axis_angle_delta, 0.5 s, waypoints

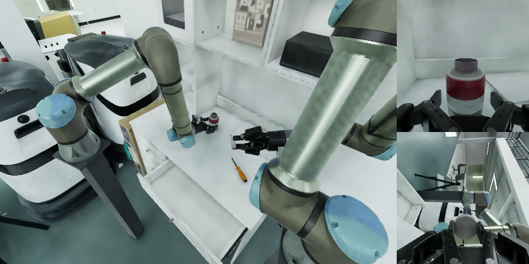R 247 -142 335, -36 92 -14, -5 13 99, 43. L 613 87 58, 86 -47 -20, -48 -88 0, 87. Camera -261 -226 870, 65 31 -70, 43 -90 0

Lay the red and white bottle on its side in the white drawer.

right position: 0.0 0.0 0.0; rotation: 0.06 0.82 0.57 0.1; gripper: 0.3
left position: 0.8 -0.4 -0.2; rotation: 0.85 0.37 -0.38 0.2; gripper: 8.7
